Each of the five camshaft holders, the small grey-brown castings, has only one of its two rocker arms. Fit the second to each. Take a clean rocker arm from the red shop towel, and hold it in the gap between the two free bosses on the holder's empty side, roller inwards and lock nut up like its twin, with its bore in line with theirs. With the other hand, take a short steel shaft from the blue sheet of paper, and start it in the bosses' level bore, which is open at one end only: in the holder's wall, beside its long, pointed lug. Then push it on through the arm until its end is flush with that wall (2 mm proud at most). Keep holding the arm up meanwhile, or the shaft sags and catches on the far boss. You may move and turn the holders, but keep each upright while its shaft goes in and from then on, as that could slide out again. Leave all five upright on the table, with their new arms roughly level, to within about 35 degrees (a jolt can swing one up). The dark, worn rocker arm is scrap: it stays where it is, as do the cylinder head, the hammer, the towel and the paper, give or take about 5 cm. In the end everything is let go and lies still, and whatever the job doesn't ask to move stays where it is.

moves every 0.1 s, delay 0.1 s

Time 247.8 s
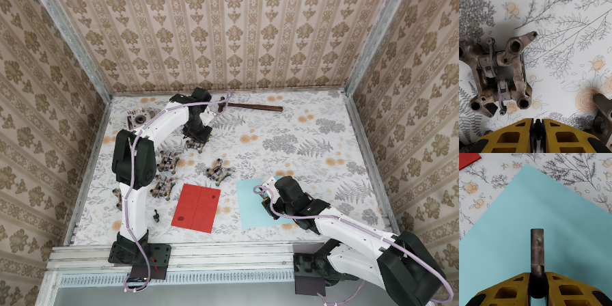C558 R525722338457578545573500569009 L466714395509598516587500451006

R496500505
R491500510
R479499523
R467493537502499501492
R459487546504499503492
R458486548505499504492
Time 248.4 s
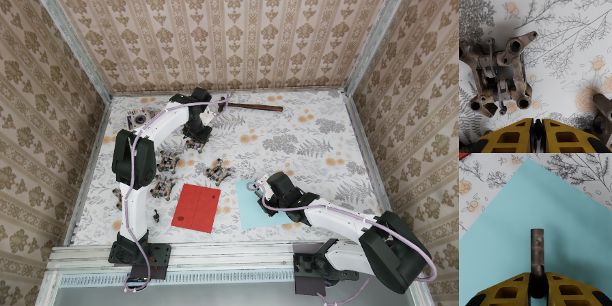C558 R519725344459581541572501570009 L466714395509598516587500451006

R462489541503499503492
R466493535502499502492
R472497525
R476500519500500500492
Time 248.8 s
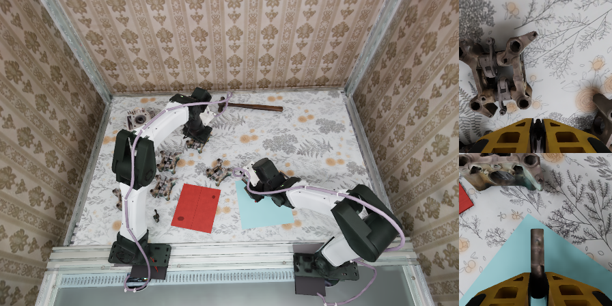C558 R509725354457580542571500571009 L466714395509598516587500451006

R482500513
R485499511
R491498508
R494498507
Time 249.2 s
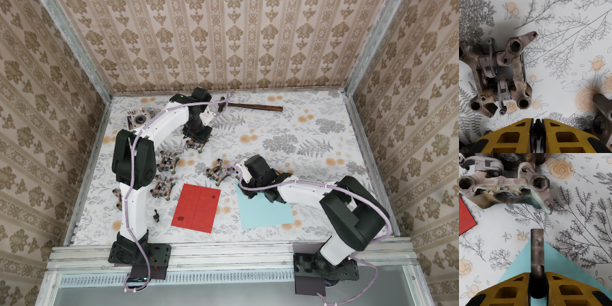C558 R505725356458580541570500571009 L466714395509598516587500451006

R496498507
R496497507
R496497507
R496497507
R497498505
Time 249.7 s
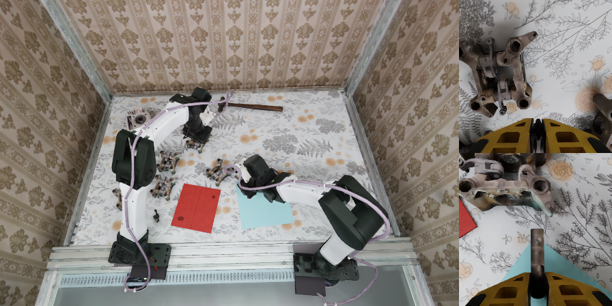C558 R504725357457580542571500571009 L466714395509598516587500451006

R499500503
hold
hold
hold
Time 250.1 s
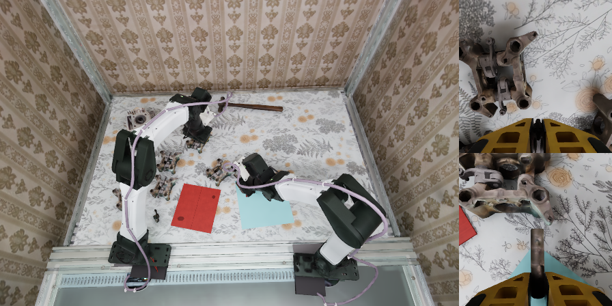C558 R504725357457580542571500571009 L466714395509598516587500451006

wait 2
R498502500
R494503501
R495503501
R493503500499500499492
R492502499
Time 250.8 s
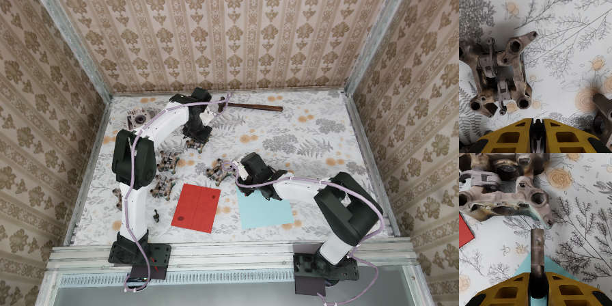C558 R503726358458580542571500570009 L466714395509598516587500451006

R491502499
R492504498498500499492
R493505498
R493505498
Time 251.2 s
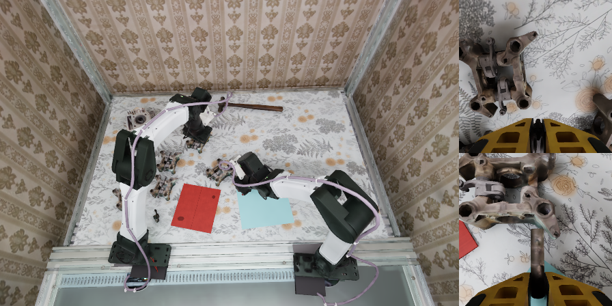C558 R500726360458580542572501570009 L466714395509598516587500451006

R496505497
R498504496
R500503496
R500502496
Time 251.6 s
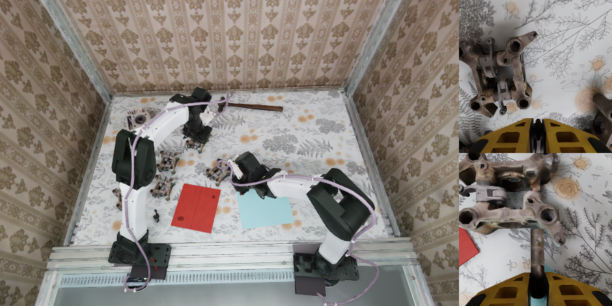C558 R499726360458581542572501570009 L466714395509598516587500451006

R500502496
R500502496
R500502496
R500502496
R501502497
R501501499
hold
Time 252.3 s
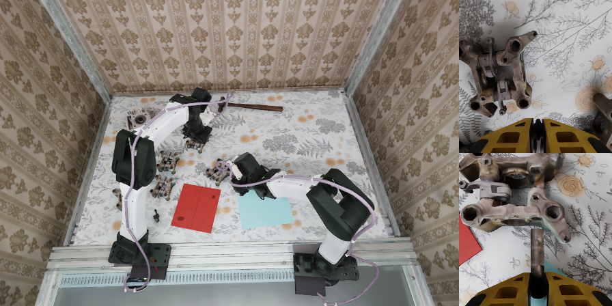C558 R499727359459581541571501570009 L466714395509598515587500451006

hold
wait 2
R499501501
R498501502499501500492
R497502503
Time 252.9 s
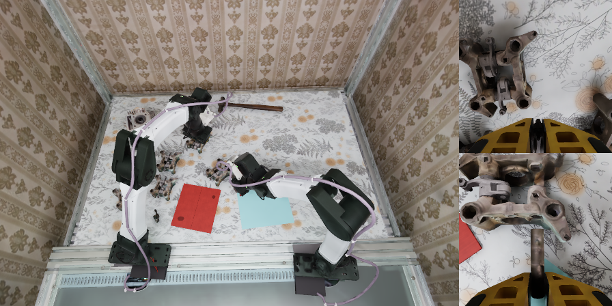C558 R499727359459582541571501570009 L466714395509598515587500451006

R496503504
R497504503
R497504503
R498503502
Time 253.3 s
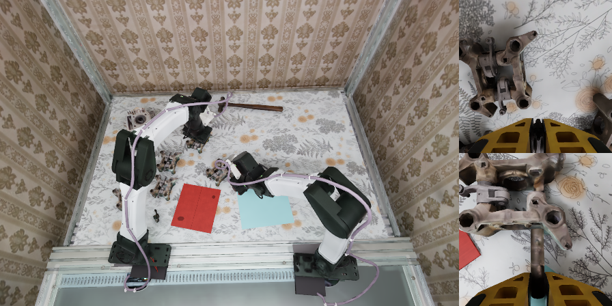C558 R498728360459582540572501569009 L466714395509598515587500451006

R498501502
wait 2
R498500501
R498501502
R498501502
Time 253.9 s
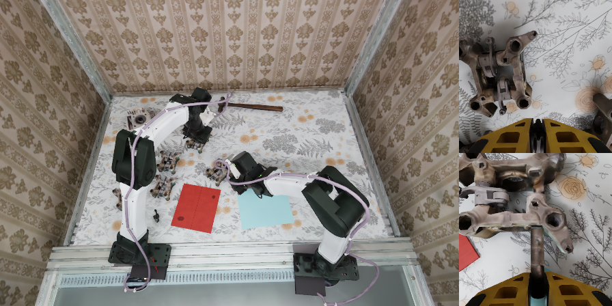C558 R497728360459582540572501569009 L466714395509598515587500451006

R498501502
R498500502
R498500502500501500492
R498500502
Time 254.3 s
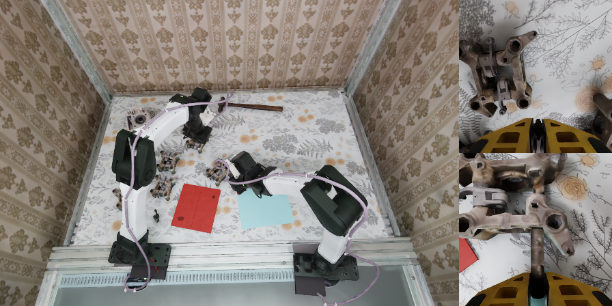C558 R497729361460582540572501569009 L466714395509598515587500451006

R498500502
R498501501499501501492
R497500502
R498500502
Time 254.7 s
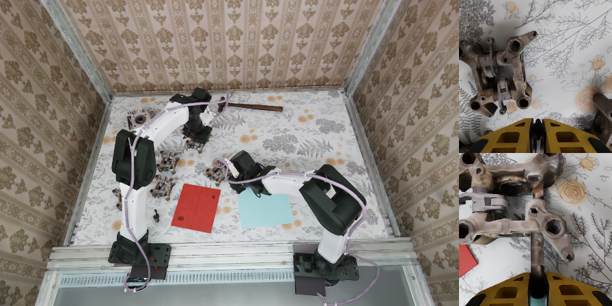C558 R496729361460582540573502568009 L466714395509598516587500451006

R498500501
hold
hold
R500500500499499498492
R500499501497497497492
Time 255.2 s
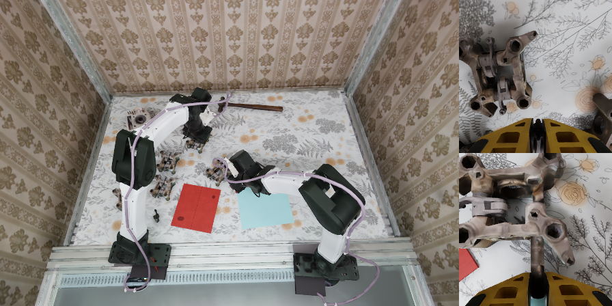C558 R496728362460582540573502568009 L466714395509598516587500451006

R500499501496496495492
R501498501496495494492
R502499500497495495492
R502500499499495497492
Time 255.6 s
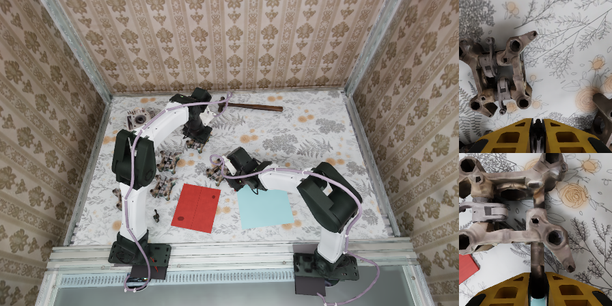C558 R495728362463585537572502569009 L466714395509598516587500451006

R502500498500496498492
R502500498500496499492
R502500499500497499492
R502500499
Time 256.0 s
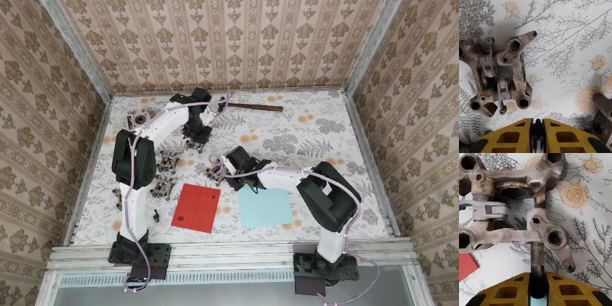C558 R495728362464586536571500570009 L466714395509598516587500451006

R501500498
R501500498
hold
hold
